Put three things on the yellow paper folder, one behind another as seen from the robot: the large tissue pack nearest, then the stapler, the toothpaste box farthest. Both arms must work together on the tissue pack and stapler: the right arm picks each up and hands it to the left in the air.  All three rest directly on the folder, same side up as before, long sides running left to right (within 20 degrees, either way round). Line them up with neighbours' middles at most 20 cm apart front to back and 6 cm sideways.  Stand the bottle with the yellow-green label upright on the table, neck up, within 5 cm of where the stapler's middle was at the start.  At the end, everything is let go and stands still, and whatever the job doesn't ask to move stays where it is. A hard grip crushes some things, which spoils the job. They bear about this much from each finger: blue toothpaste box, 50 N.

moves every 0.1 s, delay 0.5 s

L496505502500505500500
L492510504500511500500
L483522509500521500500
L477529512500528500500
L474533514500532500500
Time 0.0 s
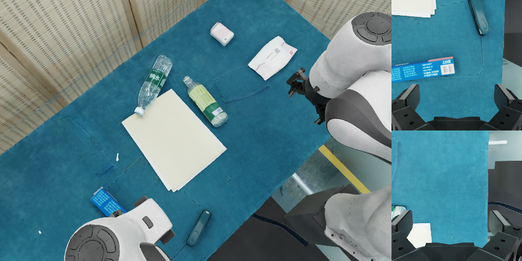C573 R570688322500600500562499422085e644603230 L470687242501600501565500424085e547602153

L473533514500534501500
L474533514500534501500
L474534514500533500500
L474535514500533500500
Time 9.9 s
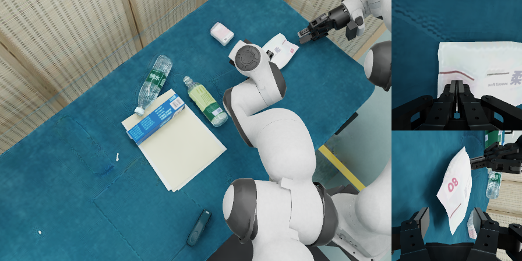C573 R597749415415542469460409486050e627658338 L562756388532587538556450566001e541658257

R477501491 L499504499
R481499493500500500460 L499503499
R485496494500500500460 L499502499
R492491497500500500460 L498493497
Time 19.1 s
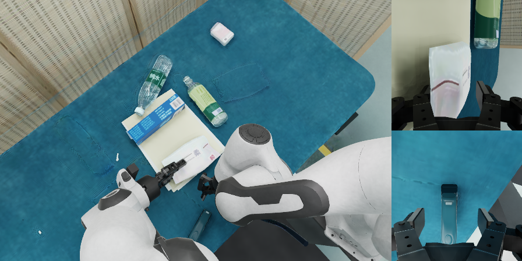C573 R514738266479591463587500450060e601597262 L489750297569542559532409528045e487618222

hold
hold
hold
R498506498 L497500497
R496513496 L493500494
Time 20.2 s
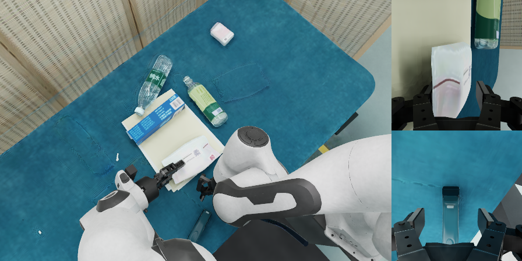C573 R513742266479591464586500450060e597598265 L488750296569542559532409528045e486618221

R498504497500500500460 L498453497508518519500
R499501498500500500460 L503454498510521522500
R499500500500500500463 L505465500508517518500
R499499500500500500472 L504474500505512514500
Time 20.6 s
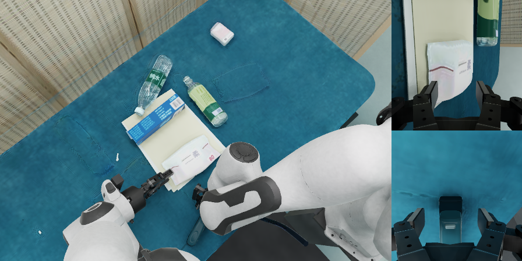C573 R510755261478591464586500448058e584605272 L479746288569543558536410524045e485615216

R499499500500500500472 L501491498502506507500
R499499500500500500471
L500503499
hold
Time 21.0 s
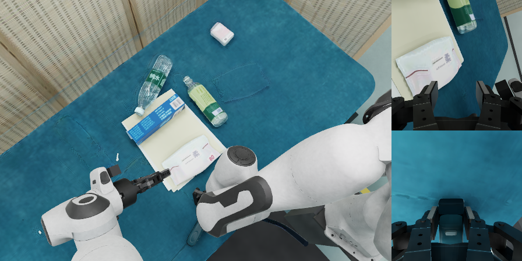C573 R509757260478591464585500448029e581607274 L477727287570555546562422499045e496605207

hold
hold
hold
hold
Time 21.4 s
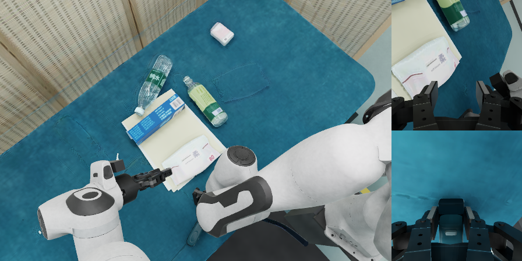C573 R509757260478591464585500448029e581607274 L478723287568559543568428491045e501602204

R500496502 L500497498502503504520
R500491504 L500493497504507507520
R500481516500501500490 L501485493507513514517
R500474526500503500490 L501482490509518520508
R500467538500507500490 L503481484511521523500
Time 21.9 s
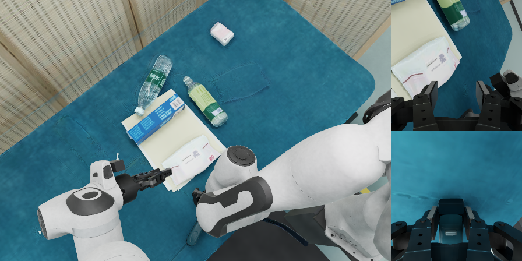C573 R509757260478591464585500448029e581606274 L478723287568559543568428491045e501602203

R499465542499510500490 L505484480511522523500
R499465544499512500490 L507491478511522524500
R499465543499513500490 L509494479512522524500
R499472538500512500490 L514499486511519521500
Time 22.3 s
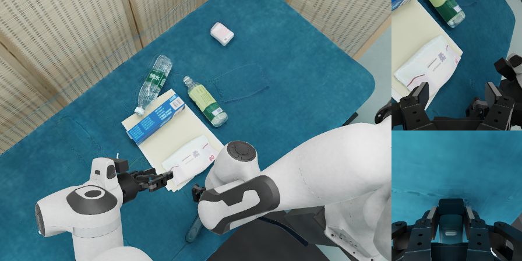C573 R508752264477591465584500446029e585604272 L478719286565566538576440475065e505600200

R499477533500510499490 L513503491509515518500
R499488520500506499490 L508505498505510512500
R499494511 L504504500502505506500
R499498502
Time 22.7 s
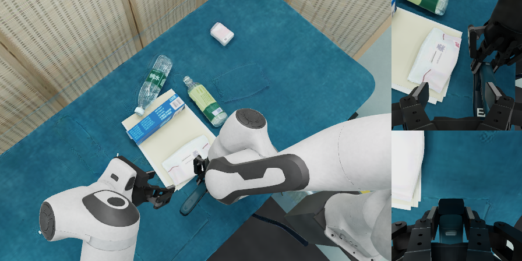C573 R507738282471591469574500433029e597599268 L480712278551580532576475440065e517595188

R500499500
hold
hold
hold
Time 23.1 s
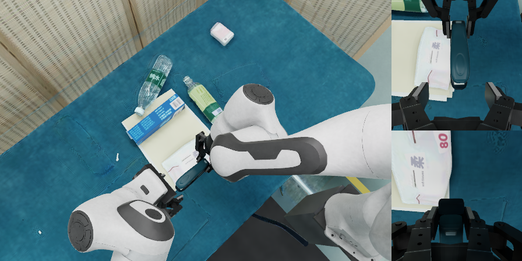C573 R507730294468591473566500425029e602597267 L485713275539586532566499425065e525594179

hold
hold
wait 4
L503506502
L506512503500499500500
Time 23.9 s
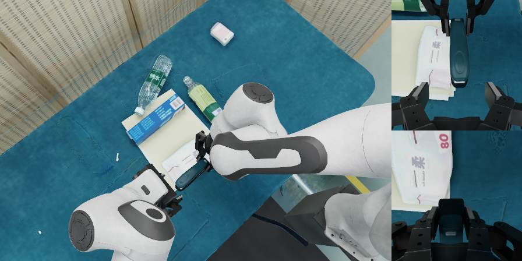C573 R507729294468591473566500425029e602597267 L484713275538587532565500424065e525594179

L512525508
L516533511501498500500
L516534513
L513529512
L508517509501500500460
L505511506501500500460
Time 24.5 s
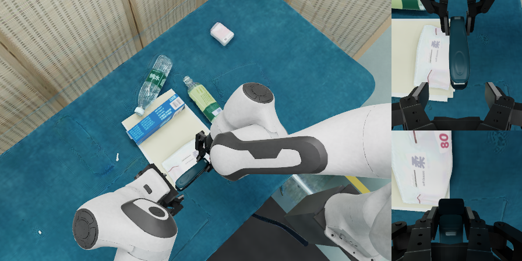C573 R507729294468591472566500425029e602597267 L486717276538587532566499425065e524594182

L502504503500499500460
L501501502500499500460
L501500501500500500460
L501500500500500500467
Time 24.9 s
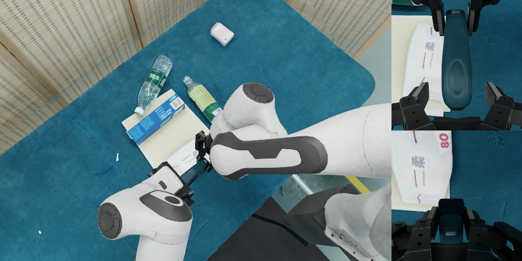C573 R507729294468591472566500425029e602597267 L492730280537587533566499425063e519595191

L500500500500500500470
L500500500500500500470
R500500500500500500540 L500500500500500500470
R500500500500501500540
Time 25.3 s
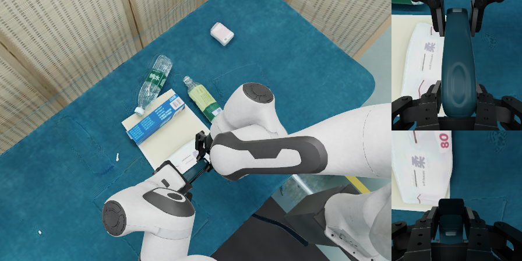C573 R507729295468591473566500425029e602597267 L492732281537587533567499426031e518596193

R501498501500501500540
R502496502500501500533
R506486508500501500524 L493501498
R509476513500501499514 L486503496
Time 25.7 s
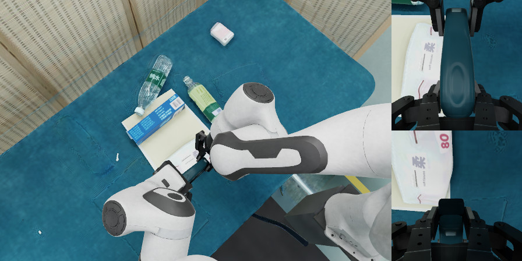C573 R507729295468591473566500425029e602597267 L493732281537587533567499426030e518596193

R509473529500507495505 L476506507
R506476539499514491500 L472507521
R499490551498524485500 L474510545499501501490
R494499555498531481500 L479513557
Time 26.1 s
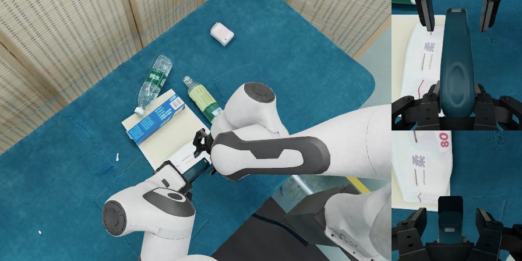C573 R507728295468591473565500424060e603597266 L492732281537587533567500426030e517596194

R490508554498532479515 L486521562498501501490
R493506533499520487515 L493515536
R494506535499521486512 L493519532
R494508542499531481500 L494523529500500501490
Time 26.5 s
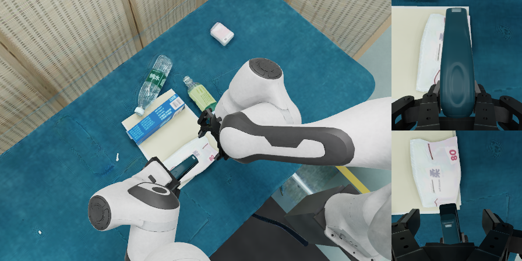C573 R510717307471593476552494415070e607596265 L483734286537587533567500425030e512599201

R489513558498535477500 L494538537
R487518558497535478500 L499537520
R490517553498535478500 L499522507
R491520547499533478500 L499504502501500500516
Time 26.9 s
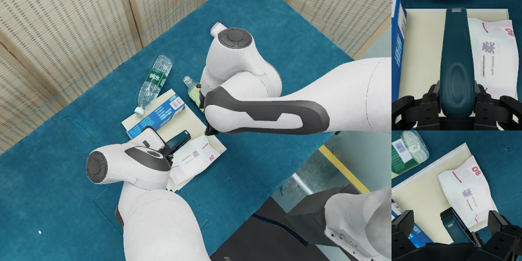C573 R508719325486597482512483402083e599600277 L478742306536588530566499425030e503608218

R492525545498532480500 L500502501500500500516
R495526533498524485500 L501502501500500500516
R496522523499516490500 L500501500500499499509
R497509508500507495500
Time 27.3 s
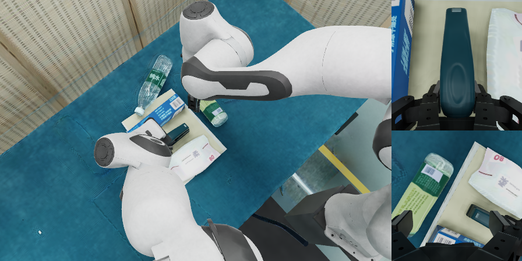C573 R505724346507598479457484411085e586611292 L476756316535589529565499424030e498617229

R498502502
hold
R502501502
R501503502
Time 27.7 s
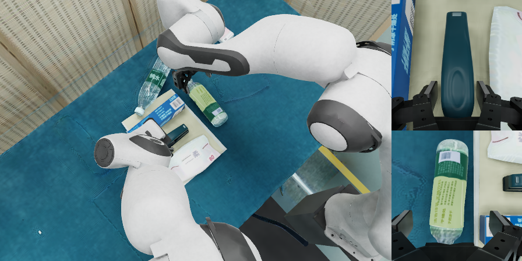C573 R503734361522593471423498436085e573629305 L476757317535589530565500424046e497618229

R501503502
R500502502
R500502501
hold
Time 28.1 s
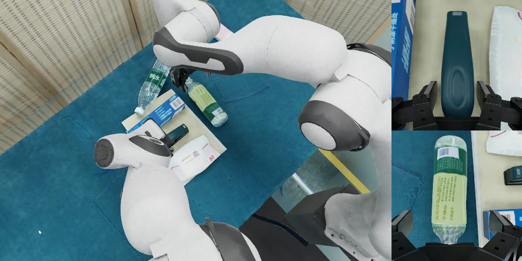C573 R503735362523593470421500439085e571633306 L476757316535589530566499425046e497618229

hold
hold
hold
hold
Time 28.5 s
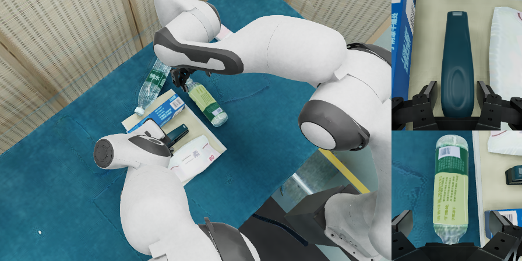C573 R503735363523593470421500439085e571633306 L476757316535589530566499425046e497618229

R502506498 L499495499
R505512496 L497490497
R509526492500501500500 L492479493
R512534489 L489471488
R511535489 L485460486
R509530490 L484454485
R505519494500500501460 L482446486
R503512496500500501460 L482442487
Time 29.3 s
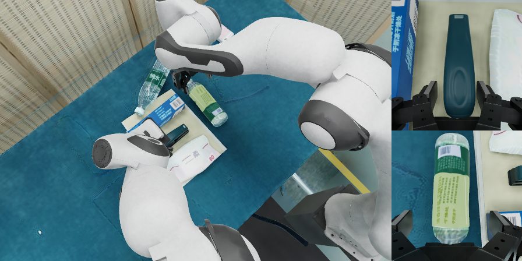C573 R504740361523592470421500439085e571633306 L475754316535588531566500425046e497616228

R501505498500500500460 L486452490
R501502499500500500460 L489465493
R501501499500500500460 L495486496
R501500500500501500460 L498495498
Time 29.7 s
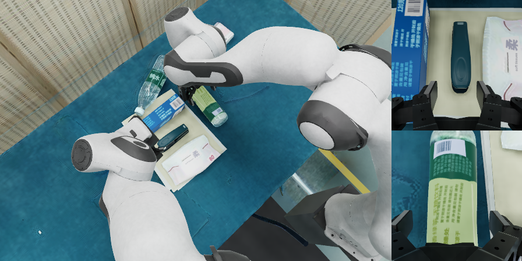C573 R508753357523592470420500440083e571633307 L468737312535588531566500425046e501609218

R501501500500501500460
R501501500500500500460
R501501500501500500460
hold
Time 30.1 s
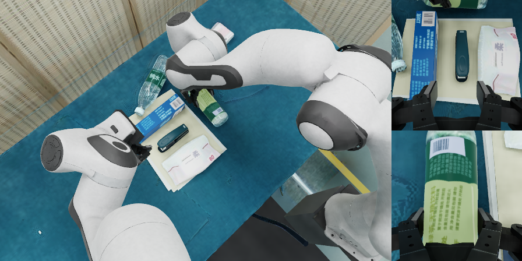C573 R509755356523593470420500440053e570634307 L462719309536588531566500425046e504603209

hold
hold
hold
hold
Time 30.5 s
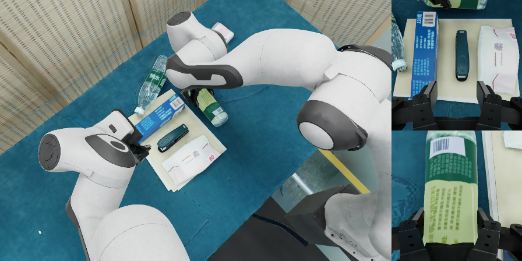C573 R509755356522593470420500440052e570633307 L462718309536588530566499425046e504603209

hold
R500496500
R500492500500499500490
R500484495498493507490
R499477491496487513490
R499474476494481522490
R498476466492475527490
R497478449492474529490
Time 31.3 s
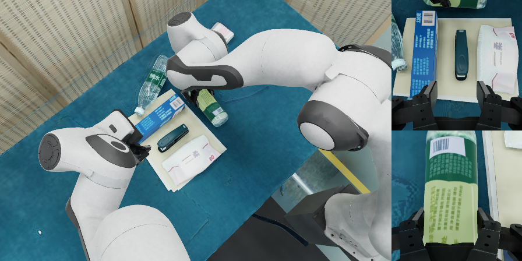C573 R509755356522593470420500440052e571632306 L462718308535589530566499425046e504603209

R497477443493475529490
R496478437493477527490
R497480435493478525490
R496482435493479524490
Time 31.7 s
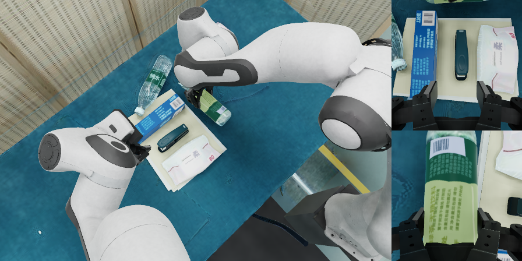C573 R508747350508594468439479423052e578623303 L462718308535589530566499425046e504603209

R495483435494480523490
R496484435494481523490
R495485435494481523490
R496488434494480523490
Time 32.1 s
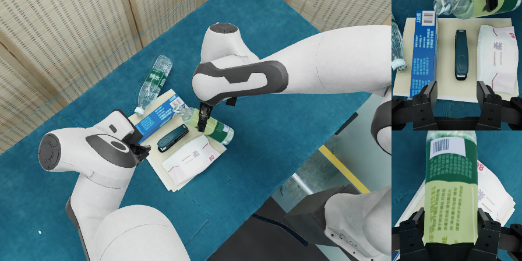C573 R507738326485589456485454412052e590610296 L462718308535589530566499425046e504603209

R496489434494479523490
R495491435493477525490
R496493437492476527490
R496498444492475528490
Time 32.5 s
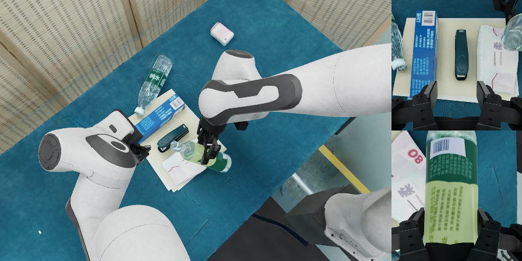C573 R505732298473577442529449419052e595604288 L462718308535589530566499425046e504603209

R496502449492474529490
R495504465492476527490
R495506478493478524490
R496507493495486515490
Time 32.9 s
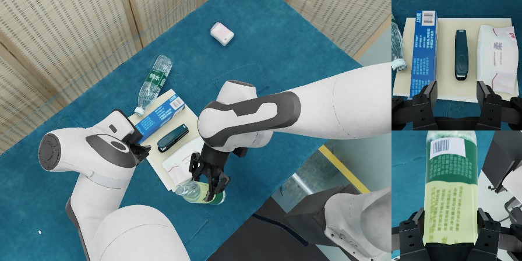C573 R504729270472561426570460441052e595603285 L462718308535589530566499425046e504603209

R497507497497493507490
R498504500499497503490
R498501499
R498499501
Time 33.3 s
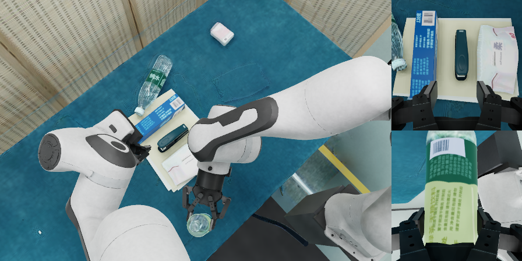C573 R504731250481542411596490475052e589610294 L462718308535589530566499425046e504603209

R498498501
R498498500
R498498500
R498498500
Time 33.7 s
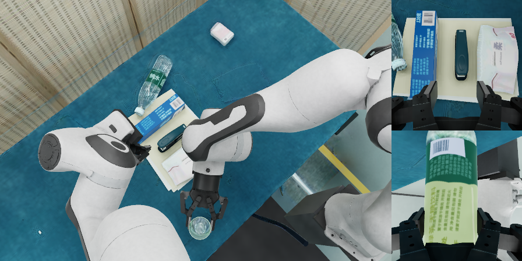C573 R503734249486538408599499485052e585616301 L462718308535589530566499425046e504603209

R498498500
hold
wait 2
R500499500500500501533
R500499501500500500533
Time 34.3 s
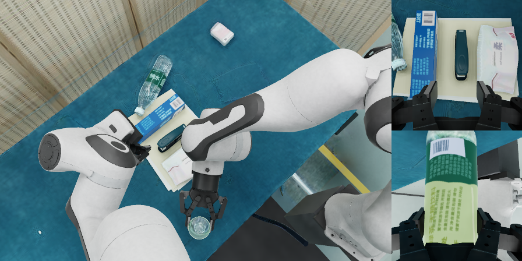C573 R503734249487537408599499485052e585616301 L462718308535589530566499425046e504603209

R500499502500500500533
R501498504500500500525
R502495510500500500516
R503493517501500500507
R505486526
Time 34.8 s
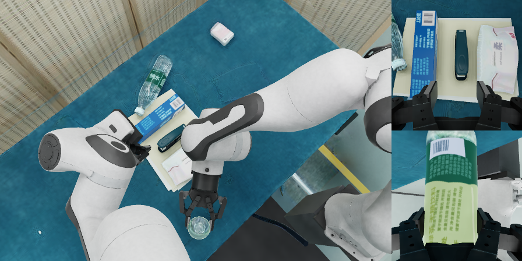C573 R503734249487537408599500485056e585616301 L462718308535589530566499425046e504603209

R506481530
R506476533
R505475534
R505481524
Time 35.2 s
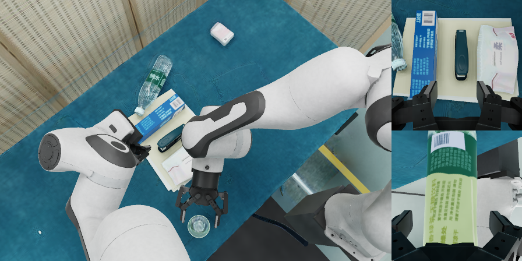C573 R503733252486537408599500485085e586616301 L462718308535589530566499425046e504603209

R504487516
R502496505
R501499502
R501500500
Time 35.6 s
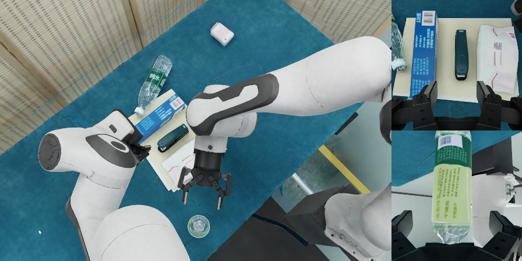C573 R505725264486538408599500485085e590612300 L462718308535589530566499425046e504603209

hold
hold
hold
hold
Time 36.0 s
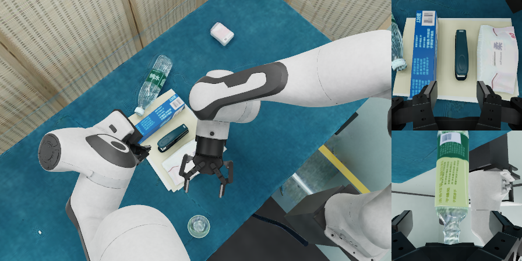C573 R506720270486538408599500485085e593611299 L462718308535589530566499425046e504603209

hold
hold
hold
hold
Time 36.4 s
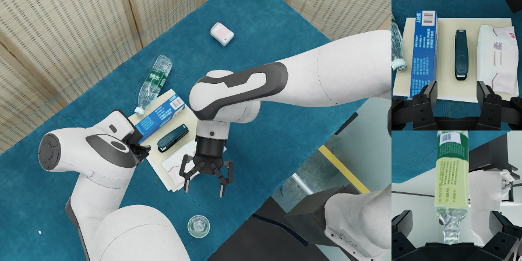C573 R506721270486538408599500485085e593611299 L462718308535589530566499425046e504603209

hold
hold
hold
hold
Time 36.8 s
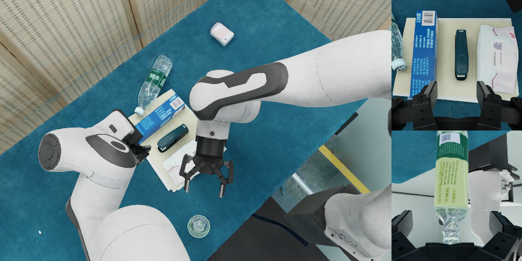C573 R506720270486538408599500485085e593610299 L462718308535589530566499425046e504603209

hold
hold
hold
hold
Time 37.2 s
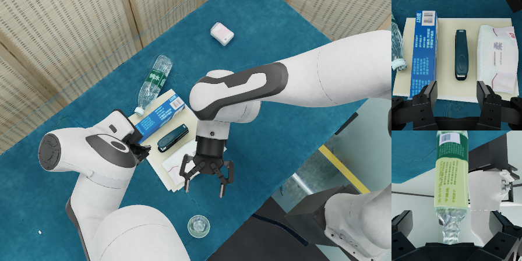C573 R506720270487538408599500485085e593610299 L462718308535589530566499425046e504603209

done
